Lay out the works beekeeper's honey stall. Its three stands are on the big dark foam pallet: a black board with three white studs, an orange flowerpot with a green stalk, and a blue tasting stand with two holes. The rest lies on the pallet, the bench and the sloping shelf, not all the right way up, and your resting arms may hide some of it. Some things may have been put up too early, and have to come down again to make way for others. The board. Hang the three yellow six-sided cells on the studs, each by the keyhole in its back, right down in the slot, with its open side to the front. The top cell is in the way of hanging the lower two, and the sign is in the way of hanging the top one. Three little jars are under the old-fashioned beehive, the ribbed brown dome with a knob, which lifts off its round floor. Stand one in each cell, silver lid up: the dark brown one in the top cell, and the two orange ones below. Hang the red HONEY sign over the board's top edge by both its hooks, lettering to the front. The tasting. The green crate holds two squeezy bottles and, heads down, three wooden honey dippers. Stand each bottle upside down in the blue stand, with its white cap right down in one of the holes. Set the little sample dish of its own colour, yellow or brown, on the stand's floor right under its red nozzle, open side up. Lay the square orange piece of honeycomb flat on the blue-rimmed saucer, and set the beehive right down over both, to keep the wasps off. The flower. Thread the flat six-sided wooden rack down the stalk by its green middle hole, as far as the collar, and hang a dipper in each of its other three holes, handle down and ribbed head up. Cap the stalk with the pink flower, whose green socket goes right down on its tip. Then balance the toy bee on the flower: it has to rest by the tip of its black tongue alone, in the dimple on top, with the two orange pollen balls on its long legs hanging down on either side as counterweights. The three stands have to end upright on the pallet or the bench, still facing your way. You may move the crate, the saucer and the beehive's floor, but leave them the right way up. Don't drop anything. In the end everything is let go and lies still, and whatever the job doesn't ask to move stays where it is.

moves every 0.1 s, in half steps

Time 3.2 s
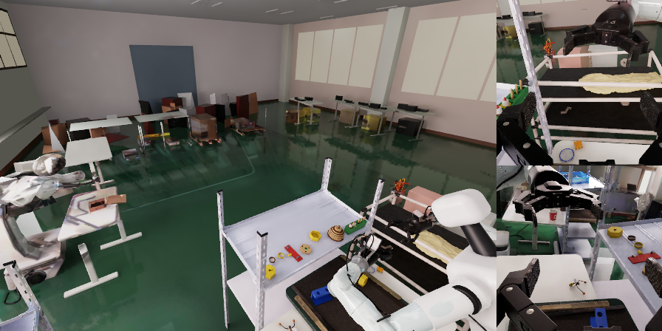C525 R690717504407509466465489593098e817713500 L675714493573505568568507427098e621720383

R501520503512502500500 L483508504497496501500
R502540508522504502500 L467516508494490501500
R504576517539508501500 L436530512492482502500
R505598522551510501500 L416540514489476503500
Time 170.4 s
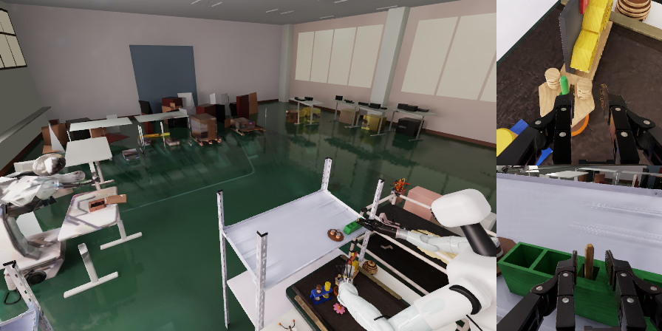C525 R688764596420509560560495580023e802728498 L652808513534559573592496460026e633736392

R496500500500500500472 L492438497488470455500
R498502499500500500483 L501428522484464443500
R500502500498500499493 L506428532483464440500
R500500500500500500493 L506428539482464437500
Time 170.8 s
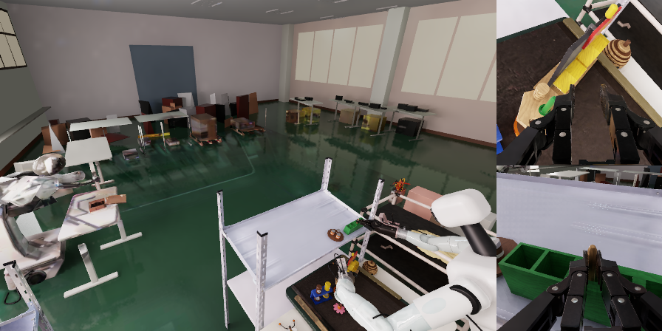C525 R688764596420509559559495580008e802727498 L652795518538552576588453488026e631734393

R500500500500500500493 L510430537481466436500
R500494500 L513428539480468433505
R500486500 L515428540480470433505
R500472500 L515428540479472435506
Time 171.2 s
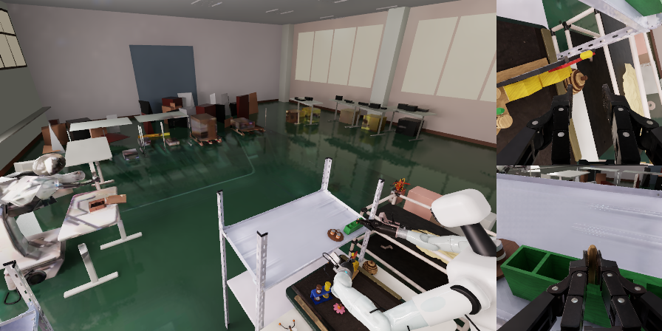C525 R688763595420509559559495580008e803727498 L654781526543544579553417517030e629732397

R502462501 L515428540477474434500
R503456499 L515428540478476432500e501494533
R504452498 L515428540478476432500e503496533
R505452496 L518426539475478430500
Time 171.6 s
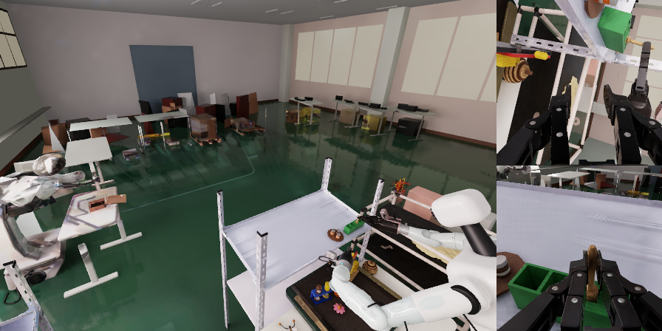C525 R688756595420509559559495580008e807724499 L656769532547536580508407537033e629730402

R507452497 L516426538474482432500
R508458495 L515426540474484432500
R506464494 L516426543474484432500
R496480476493498512493 L516434538475486438500
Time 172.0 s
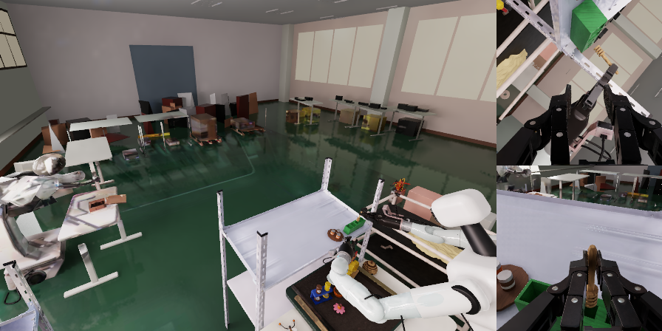C525 R689747594420509559559495580008e811721498 L659755540552526581457426552033e628728409

R487488461486496527493 L515440533478490444500
R475490435477492545493 L510456522485494460500
R465482420469490558493 L508470517488496474500
R468486426474488550493 L505486508494498487500
